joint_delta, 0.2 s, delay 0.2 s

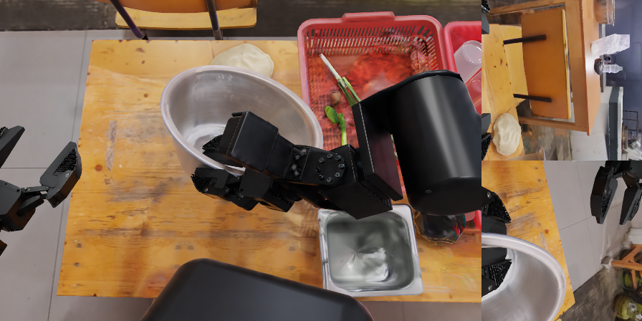R joints 76 -131 -92 -140 -114 39 -26, 311 73 278, 28 71 -65, 95 -32 5, 14. L joints 22 10 52 -161 33 64 -37, 371 323 262, 92 -28 -28, -29 -96 2, 82. Camera 142 6 852, 29 2 -96, 1 -100 -2

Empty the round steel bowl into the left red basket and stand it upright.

R508354546495586518407486
